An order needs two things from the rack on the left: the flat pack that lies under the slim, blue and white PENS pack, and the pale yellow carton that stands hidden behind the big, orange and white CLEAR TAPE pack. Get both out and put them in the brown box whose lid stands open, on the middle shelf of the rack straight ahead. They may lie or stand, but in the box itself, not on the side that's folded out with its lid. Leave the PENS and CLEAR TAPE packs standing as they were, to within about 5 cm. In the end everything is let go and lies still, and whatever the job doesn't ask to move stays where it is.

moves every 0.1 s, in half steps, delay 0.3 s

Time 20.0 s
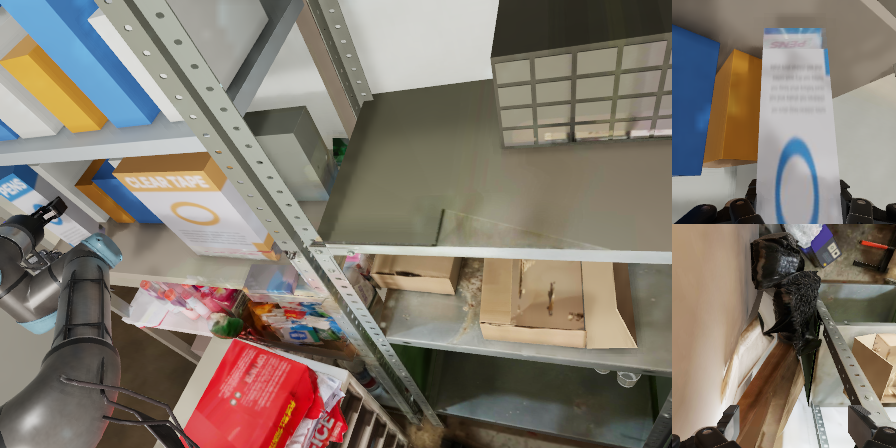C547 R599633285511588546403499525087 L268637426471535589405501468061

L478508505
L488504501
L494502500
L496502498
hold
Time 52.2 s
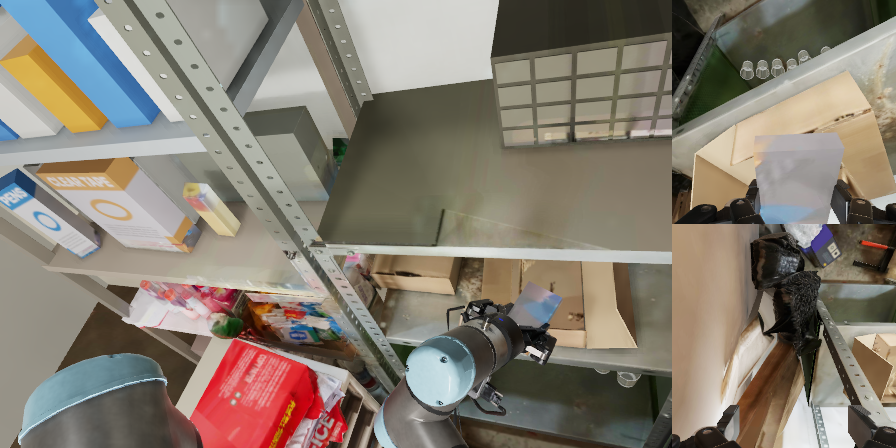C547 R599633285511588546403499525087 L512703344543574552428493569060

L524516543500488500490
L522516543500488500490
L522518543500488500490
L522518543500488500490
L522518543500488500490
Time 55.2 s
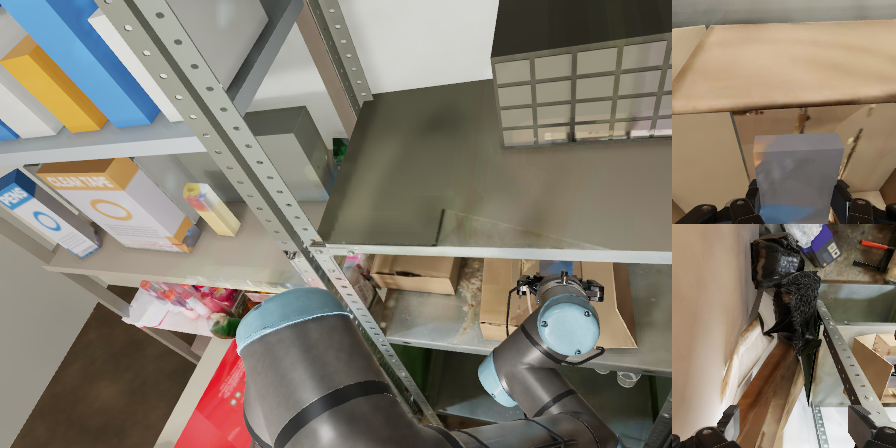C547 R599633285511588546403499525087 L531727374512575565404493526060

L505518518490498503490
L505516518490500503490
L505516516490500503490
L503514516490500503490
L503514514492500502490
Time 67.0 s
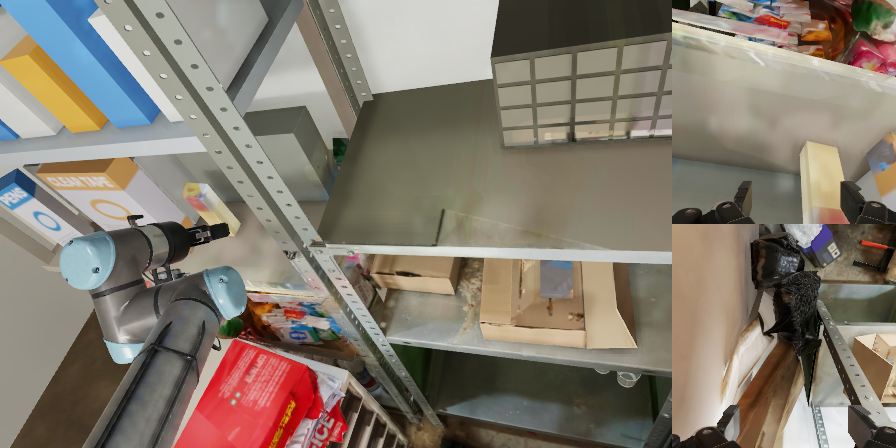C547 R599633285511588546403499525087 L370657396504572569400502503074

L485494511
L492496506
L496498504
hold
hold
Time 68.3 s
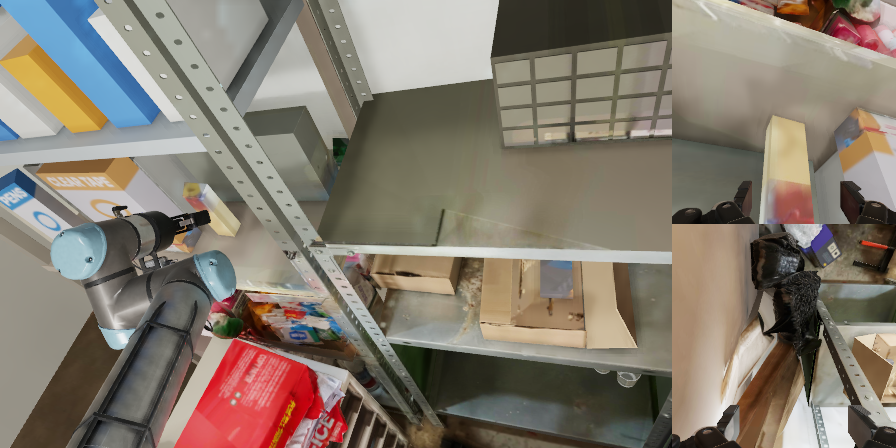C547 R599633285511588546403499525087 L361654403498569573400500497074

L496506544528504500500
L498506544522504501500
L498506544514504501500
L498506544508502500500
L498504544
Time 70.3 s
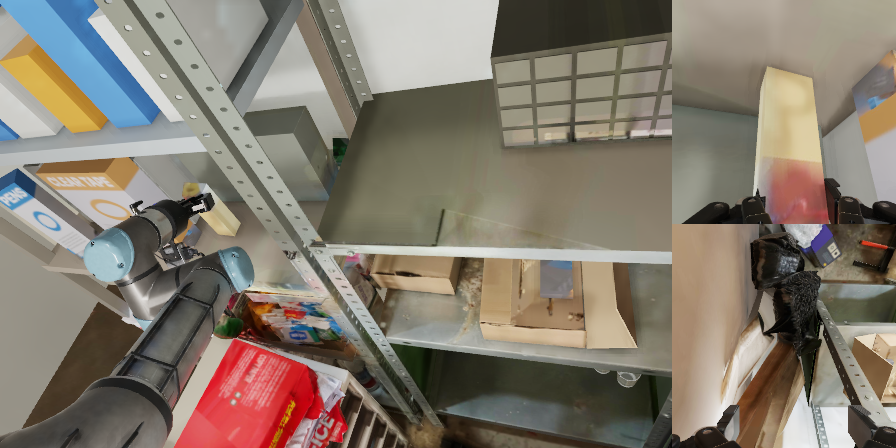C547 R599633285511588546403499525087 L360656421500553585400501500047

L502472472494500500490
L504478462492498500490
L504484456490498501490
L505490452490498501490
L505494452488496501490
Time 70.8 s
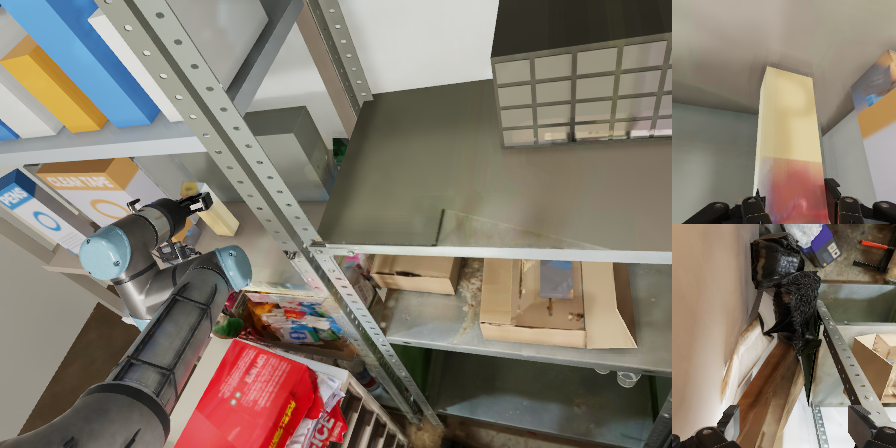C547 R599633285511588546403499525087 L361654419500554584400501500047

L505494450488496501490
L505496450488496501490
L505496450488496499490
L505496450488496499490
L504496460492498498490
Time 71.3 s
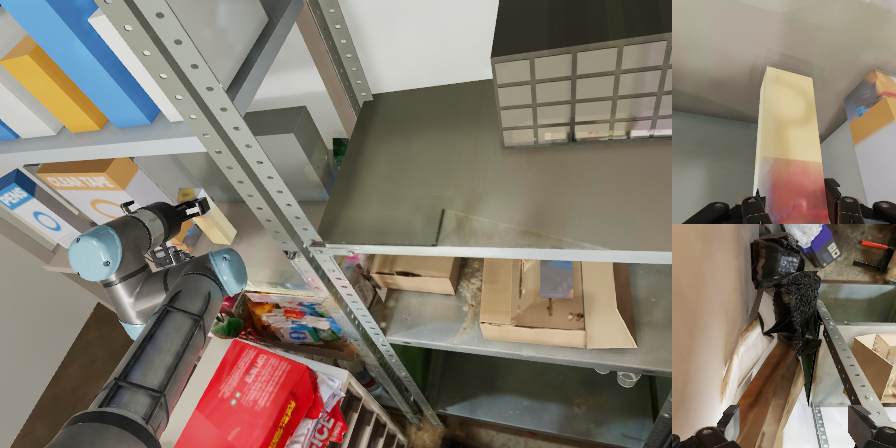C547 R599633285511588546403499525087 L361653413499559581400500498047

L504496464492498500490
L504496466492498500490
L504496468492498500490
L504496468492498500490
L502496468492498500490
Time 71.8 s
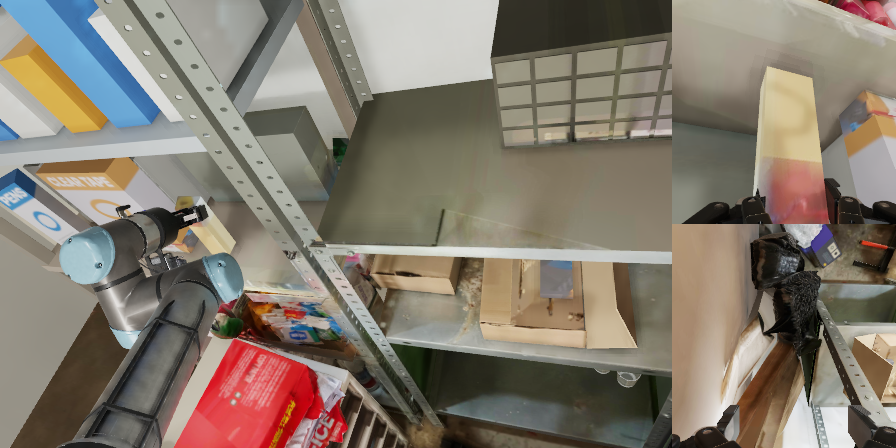C547 R599633285511588546403499525087 L362653406498563577400500496047

L502498470494498500490
L503498474
L503496476494498500490
L503494478
L503492480
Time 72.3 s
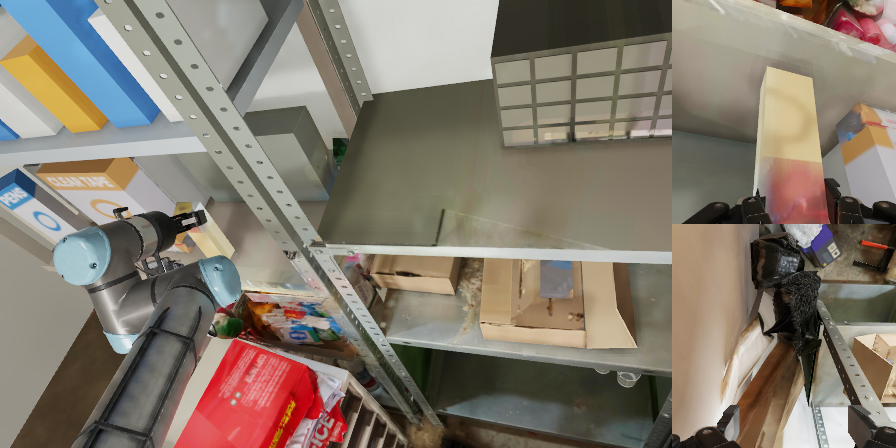C547 R599633285511588546403499525087 L363652402497566575400500495047

L503492482496500498490
L501492484
L501492484
L501492488498500500490
L501486482496500500490
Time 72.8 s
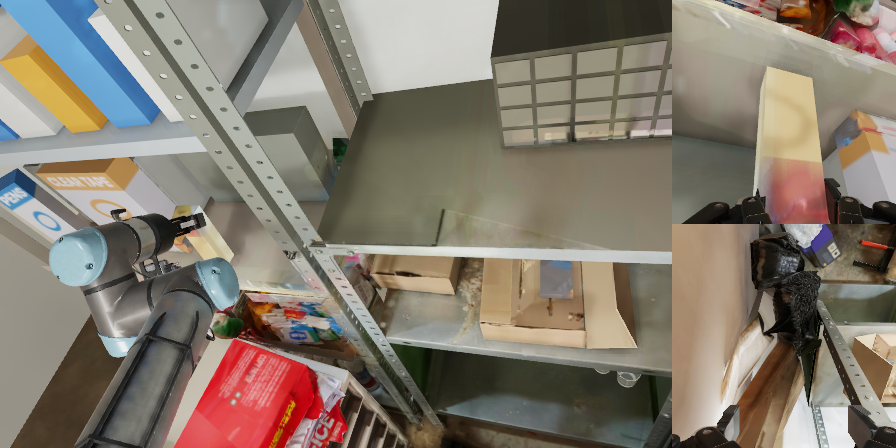C547 R599633285511588546403499525087 L363652399496568573400500495047

L503480476494500500490
L503482478
L501482484
L501488490
L500490494
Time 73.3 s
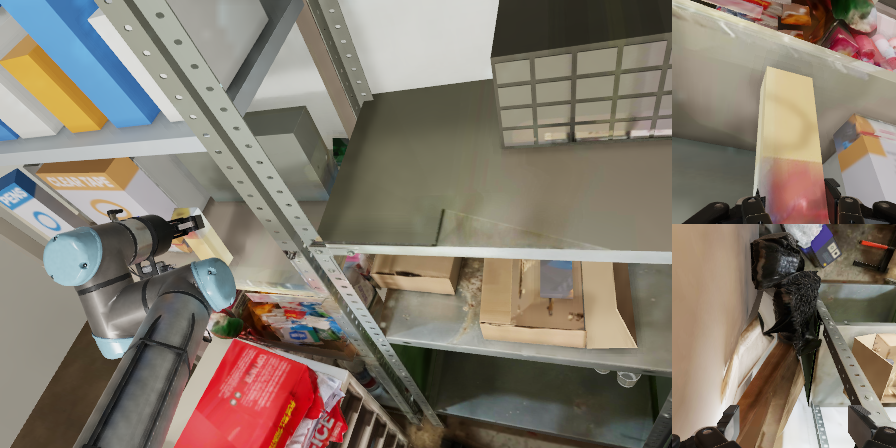C547 R599633285511588546403499525087 L363651397496570571400500495047

L500492496
L500494498
L500496498
hold
hold
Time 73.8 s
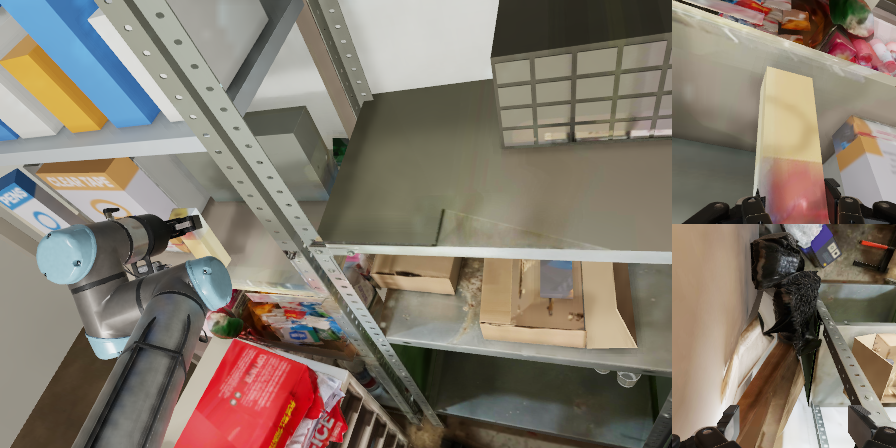C547 R599633285511588546403499525087 L363650395497571570400500495047

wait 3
L514500493
L551494471498504500490
L605490434498510500490
L658490391496516500490
L700498343494522500490
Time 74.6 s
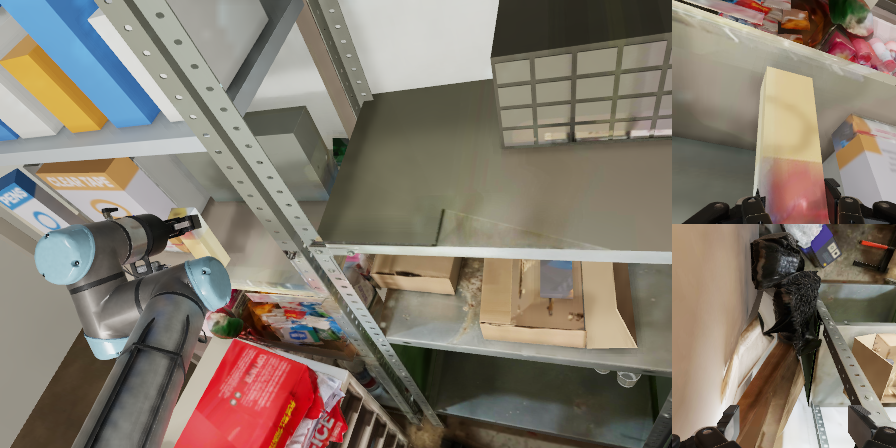C547 R599633285511588546403499525087 L364649395496571571400500495047

L665502365496518500490
L671518335494522500490
L668538311494524500490
L630538345496520500490
L625558323496522502490
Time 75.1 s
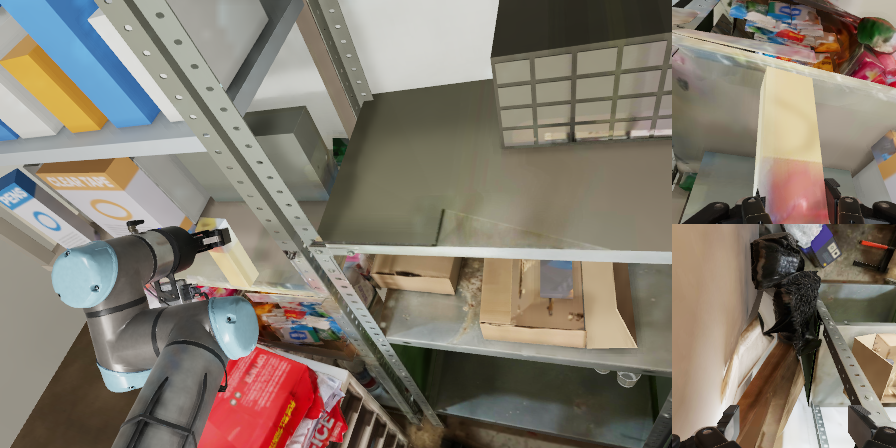C547 R599633285511588546403499525087 L386647379502572570400500503047

L610580318496524502490
L600602312498526502490
L583614325498526502490
L562612354498524502490
L542592394498518502490
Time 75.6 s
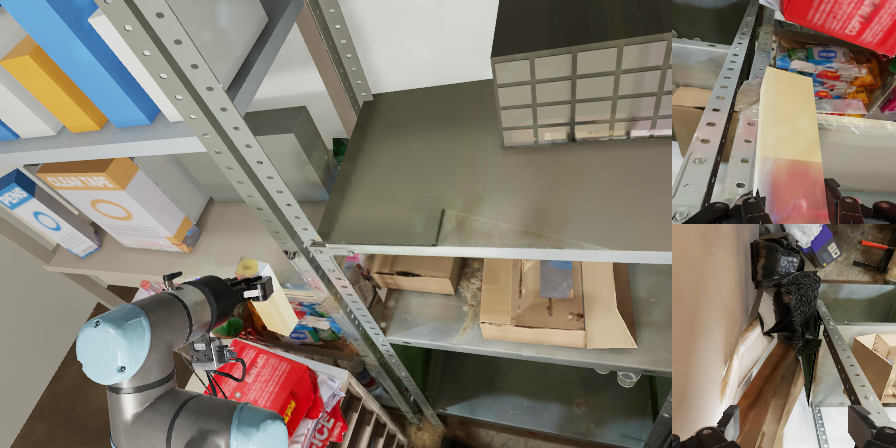C547 R599633285511588546403499525087 L407654353510573567401499515047

L524564433498512502490
L514538461500508500490
L507522480
L503512490
L502506496
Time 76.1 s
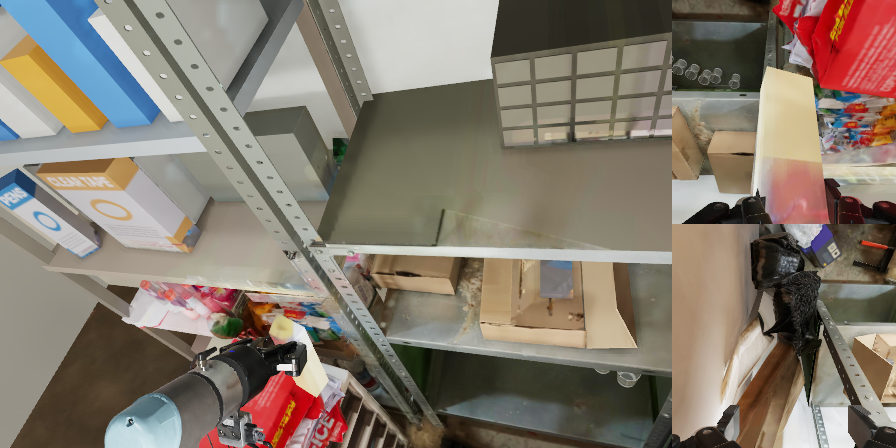C547 R599633285511588546403499525087 L417668333516574566403499525047

hold
hold
hold
hold
L508500508
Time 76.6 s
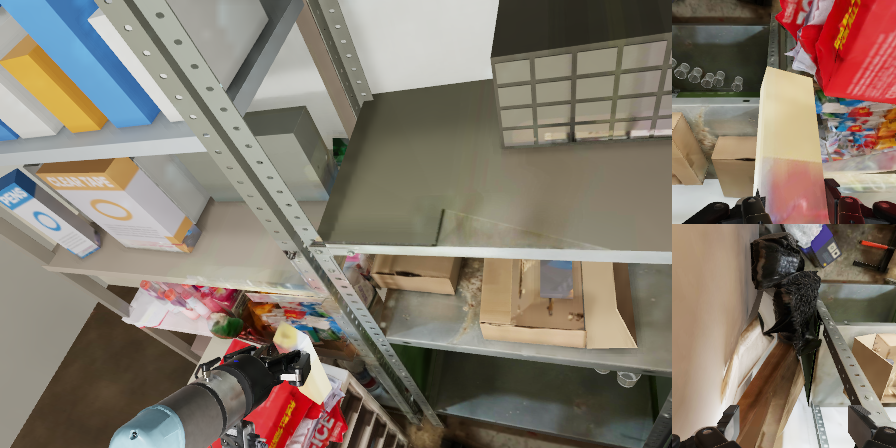C547 R599633285511588546403499525087 L417670331518574565404499527047

L533500524498498502490
L573502548
L626504573498496502490
L685508588500494502490
L743516593502494500490
L704514571
L741522557506496500490
L774532533510498497490
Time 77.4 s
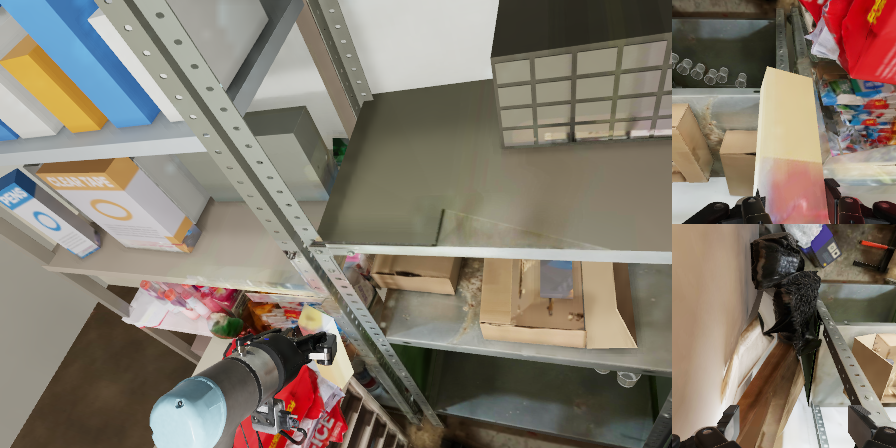C547 R599633285511588546403499525087 L431671338516574565403498526047

L723526520510498497490
L754536498514500495490
L763542474516502493490
L711534473514502495490
L712538457514502493490
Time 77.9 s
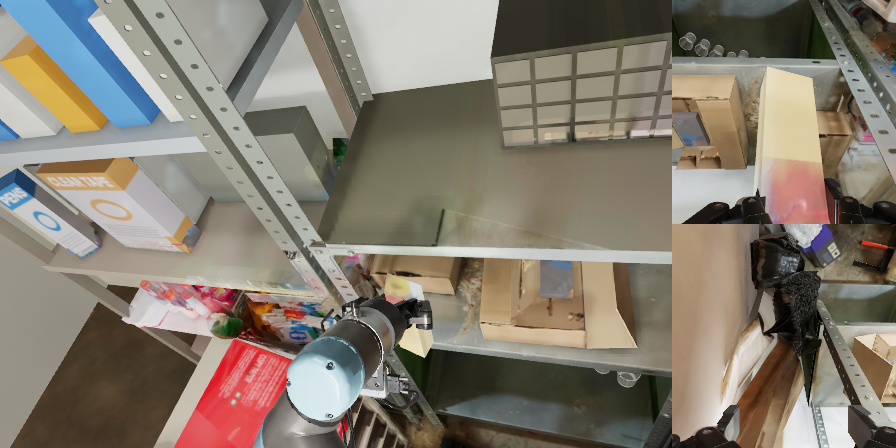C547 R599633285511588546403499525087 L467674347515572567403498524047

L687536448514502493490
L656530452512502493490
L610522462508502496490
L567512476506500496490
L535506488
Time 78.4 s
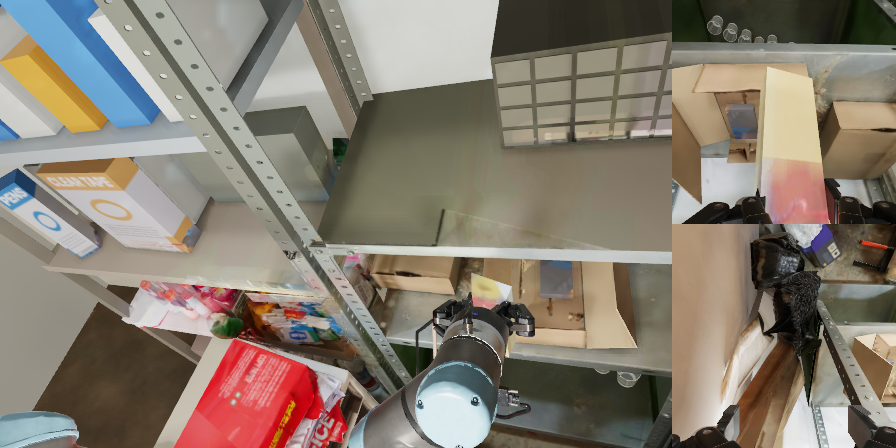C547 R599633285511588546403499525087 L500680342518567572403499525047

L518502495
L508500498
L504498500
hold
hold
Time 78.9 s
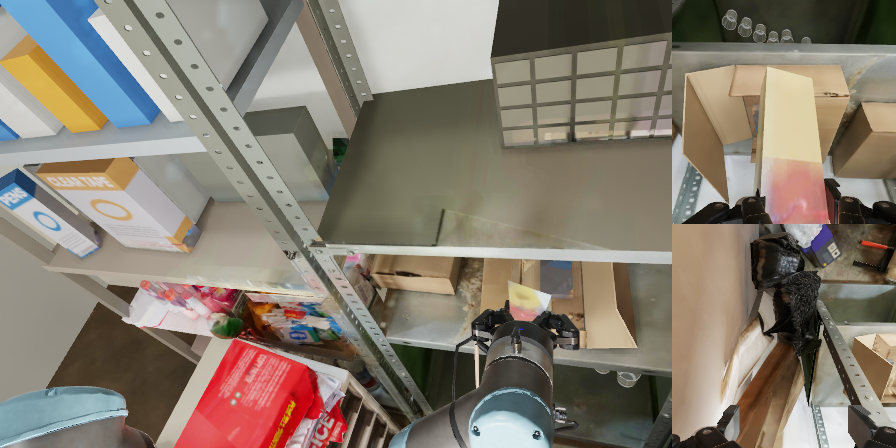C547 R599633285511588546403499525087 L510682339519565574403500525047

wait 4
L507502510506502500490
L513504519510502497490
L520506529516502497490
L522508535520500495490
L524508539522500495490
L524508541522500495490
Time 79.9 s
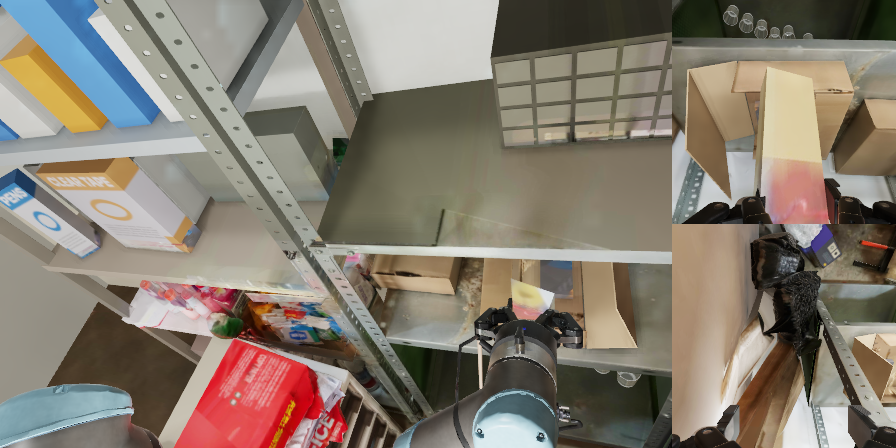C547 R599633285511588546403499525087 L512682340520563575403500525047

L524508541522500495490
L524510541522500495490
L526510541522500495490
L526510541522500495490
L524514539518500495490
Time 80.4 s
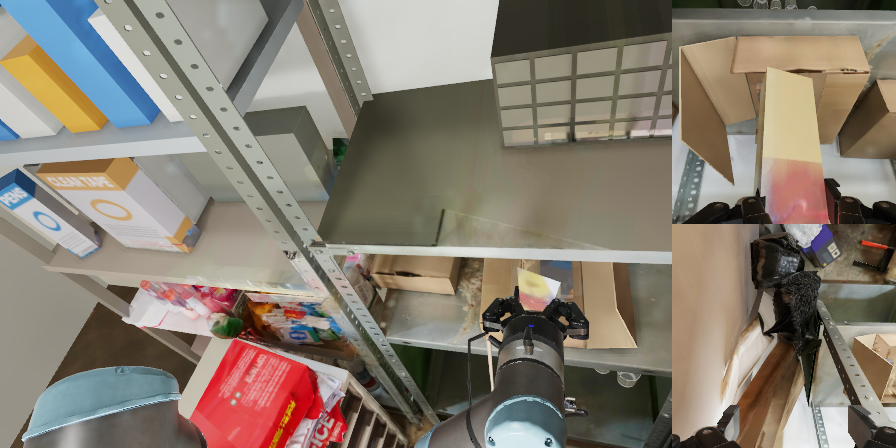C547 R599633285511588546403499525087 L516683345522554581403500526047

L522518537516500495490
L520526533510500497490
L518532531506500498490
L513538525500500500490
L509542522
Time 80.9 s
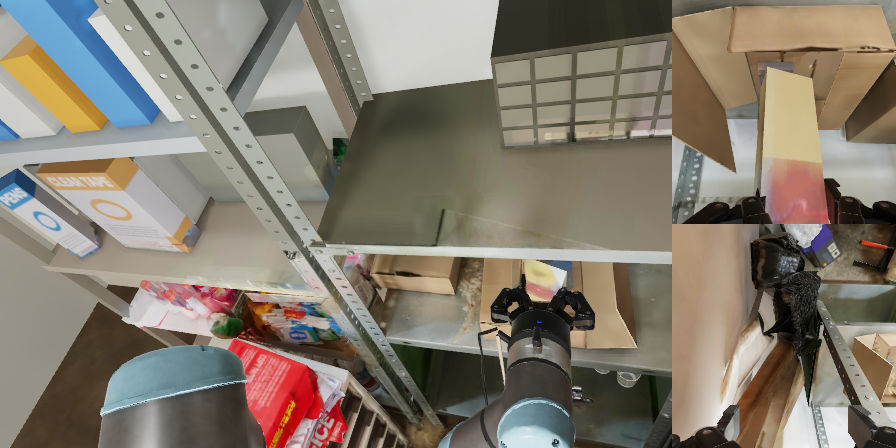C547 R599633285511588546403499525087 L520685351523545586403500526047

L507546518494500502490
L507546516492500502490
L507548516490500503490
L505548514488500503490
L505538510490500503490
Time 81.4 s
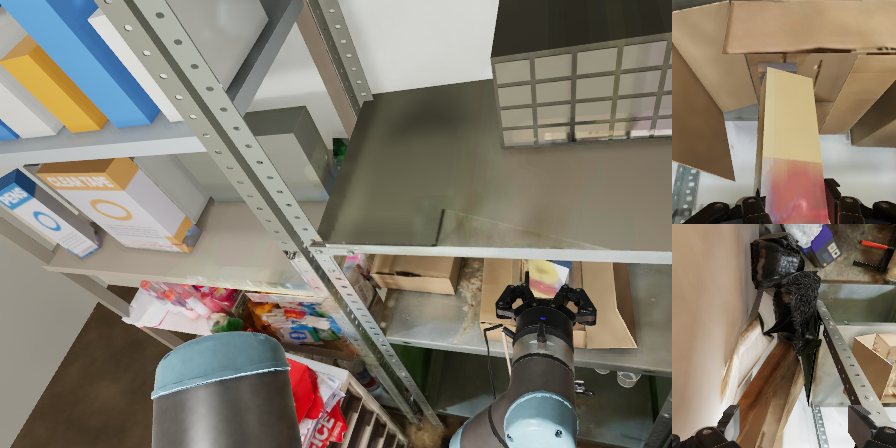C547 R599633285511588546403499525087 L521690355523544587403500526047

L503536510490500503490
L503534510492500502490
L502532508492500502490
L502532508494500500490
L502530506494500500490
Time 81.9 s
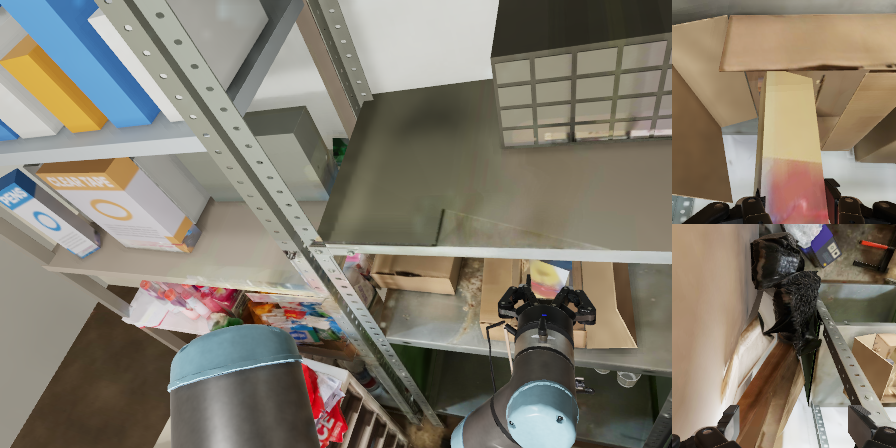C547 R599633285511588546403499525087 L522697357523549584403500526047

L502528506
L502524506496500500490
L502524504
L500522504
L500520502
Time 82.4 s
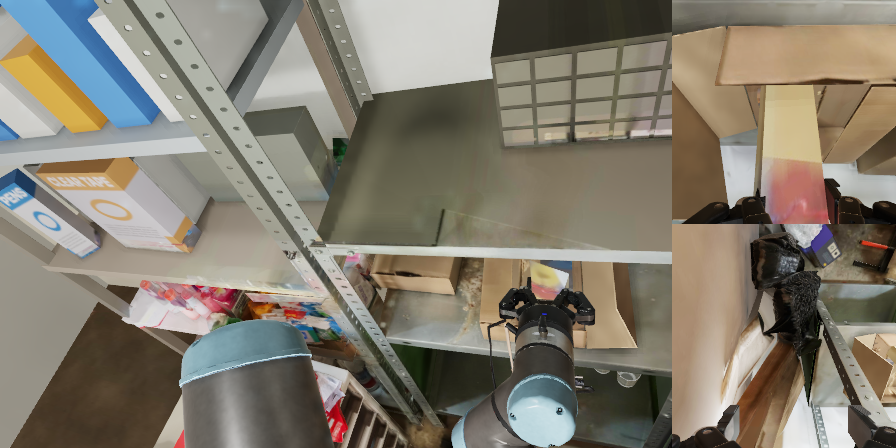C547 R599633285511588546403499525087 L523701358522552583403500526047

L500518502
L500516500
L500516500
L500512500
L500512500
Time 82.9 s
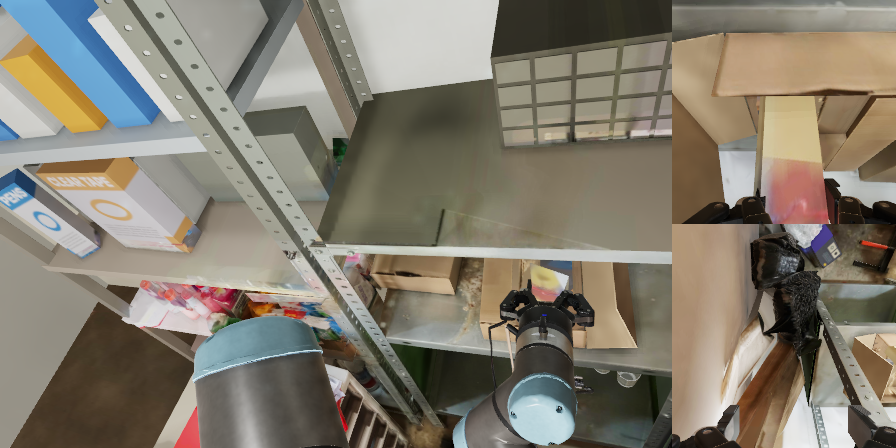C547 R599633285511588546403499525087 L523704359522552582403500526047

L500512500
L500512500
L500510500
L500510500
L498510500
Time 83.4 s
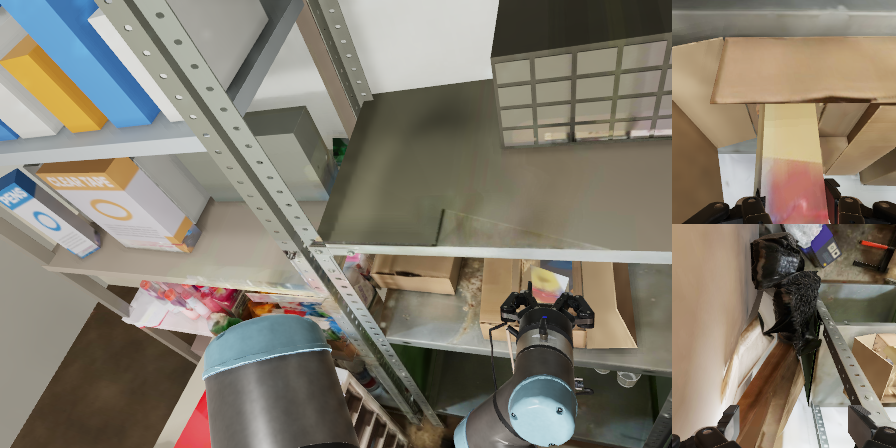C547 R599633285511588546403499525087 L523706359522552582403500526047

L498510500
L498510500
L498510500
L498510500
L500510500
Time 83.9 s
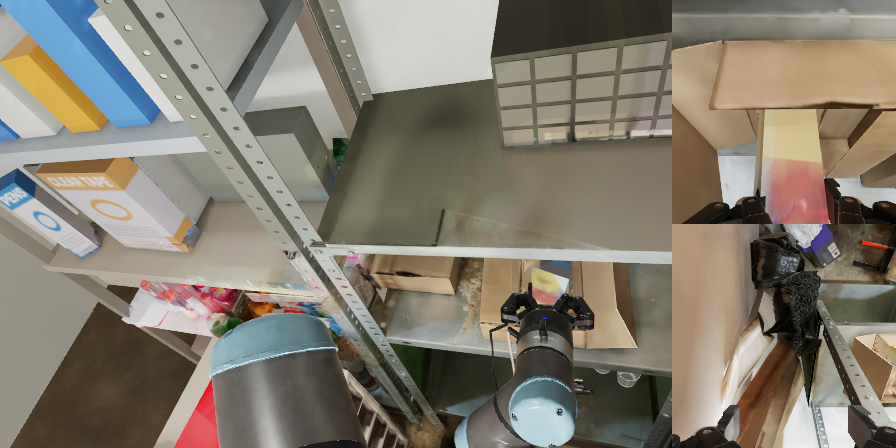C547 R599633285511588546403499525087 L523707359522552582403500526047

L500510498
L500508498
L500506498
L500504498
L498504500
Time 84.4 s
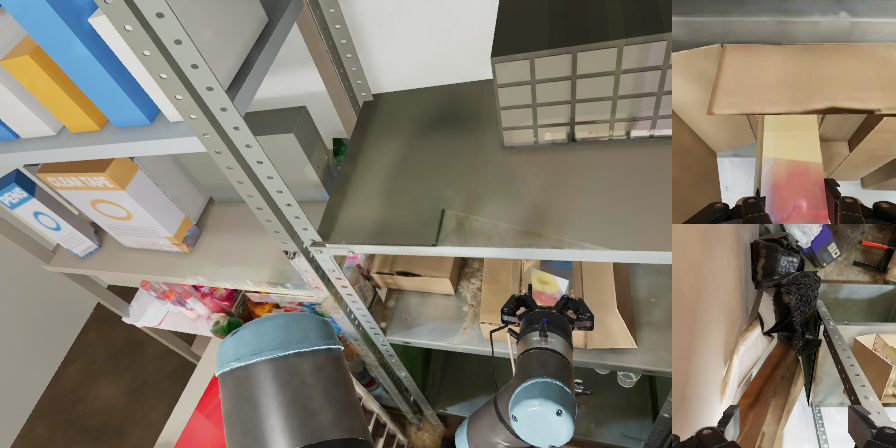C547 R599633285511588546403499525087 L523708359522552582403500526047

L498502500
hold
hold
hold
L500500500498500500537
L500500500498500500537
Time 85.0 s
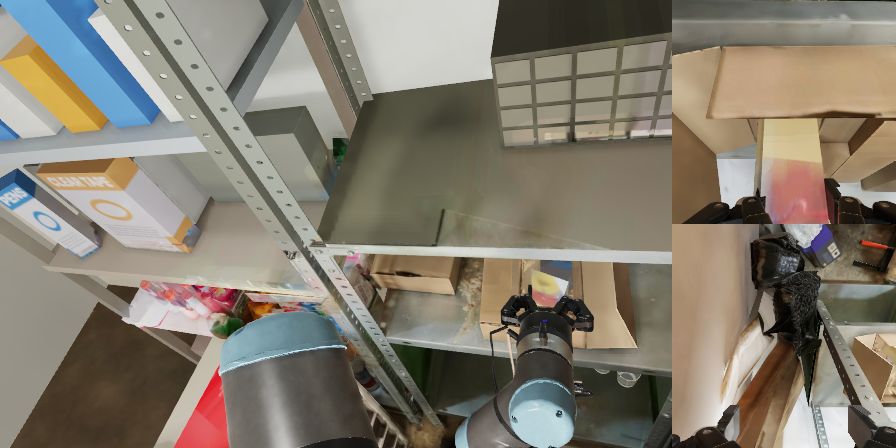C547 R599633285511588546403499525087 L523709359522552582403500526047

L500498500498500500537
L500496500500500500537
L502496500500500500528
L502498500500500500513
hold
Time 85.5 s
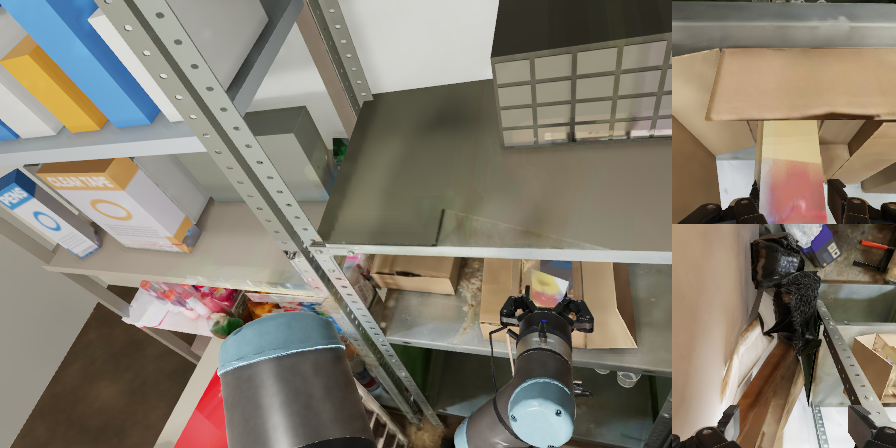C547 R599633285511588546403499525087 L523709359522553582403500526063

hold
hold
hold
L497498486496506504500
L485494449485520513500
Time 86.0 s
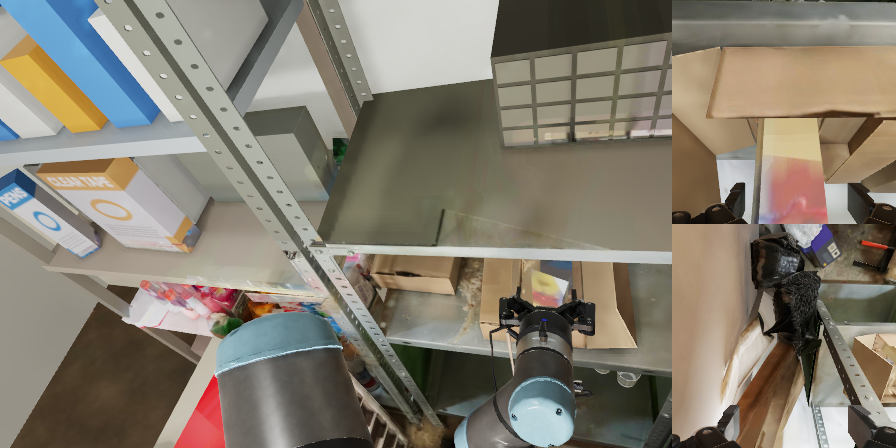C547 R599633285511588546403499525087 L523709359522553582403500526084

L462496392471540524500
L429502336456558534500
L397514291446570539500
L378526278444572537500
L386530308454560531500
L414526362467542520500
L443520415481526513500
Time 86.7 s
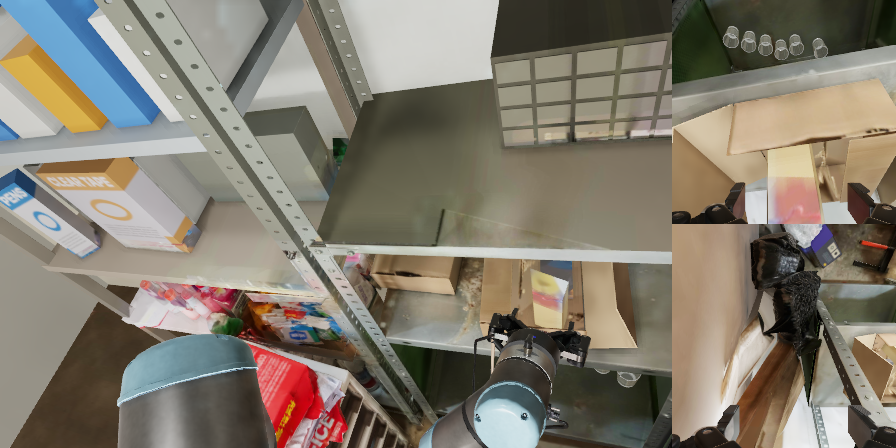C547 R599633285511588546403499525087 L516708342530569566412494546084

L469512454490514507500
L485508477494506504500
L491504488
L496504494
L498502498
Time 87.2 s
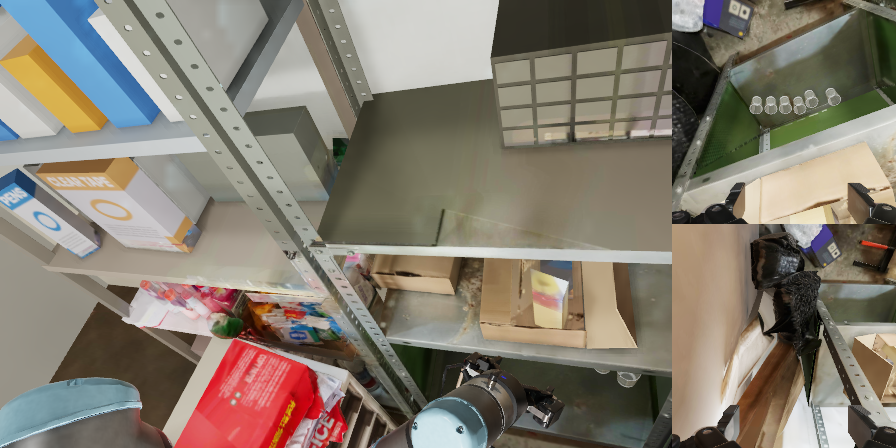C547 R599633285511588546403499525087 L505711322535581547424495565084

hold
hold
hold
hold
L494498506
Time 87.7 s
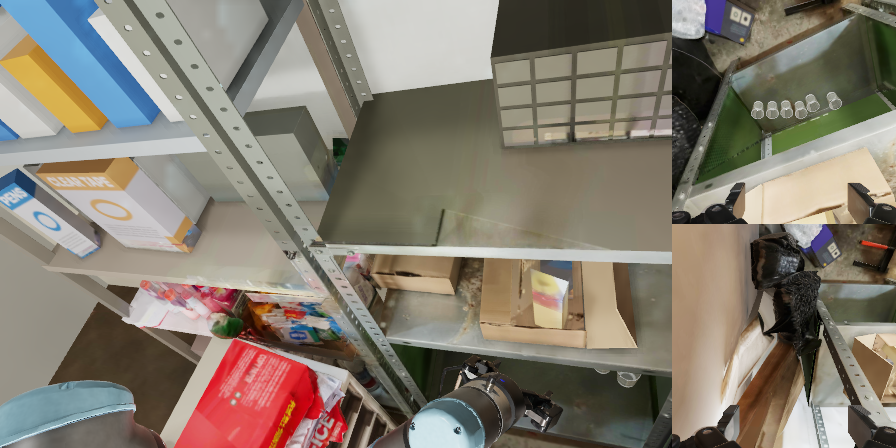C547 R599633285511588546403499525087 L504712321534582545425495566084

L475492521500500502500
L444484545500500506500
L408472569501502510500
L365462589501502512500
L323450602501502516500
L285440606501502516500
L253432599501504518500
L304444571501504512500
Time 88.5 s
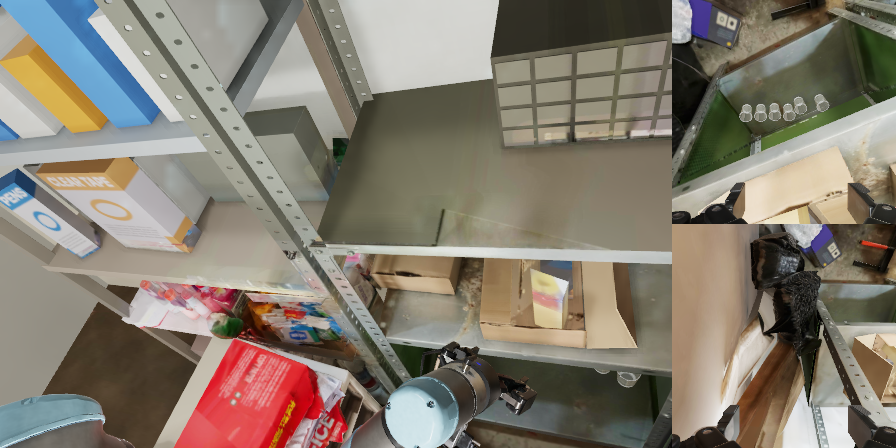C547 R599633285511588546403499525087 L494709329531583545425492566084

L287440558503504512500
L272436538503504512500
L247426524505504512500
L296440511505504510500
L291438493505504510500
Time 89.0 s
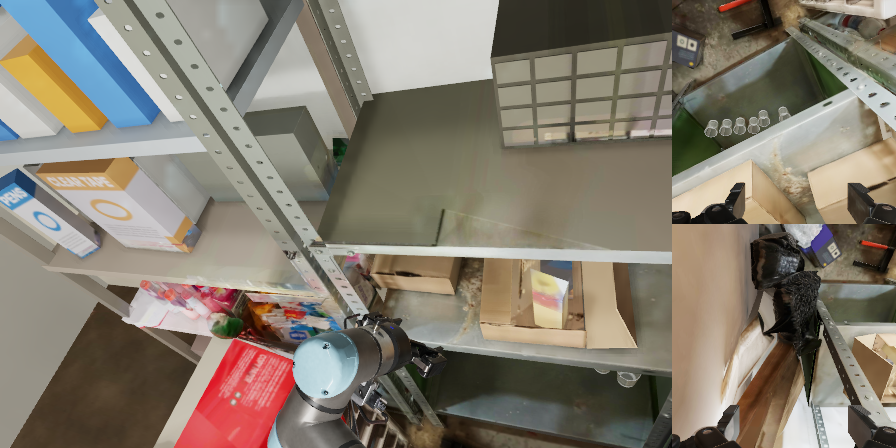C547 R599633285511588546403499525087 L461700342525586545427486567084

L294436477507504510500
L292434461509504510500
L299434449509504510500
L323438441509504510500
L355448444508504508500
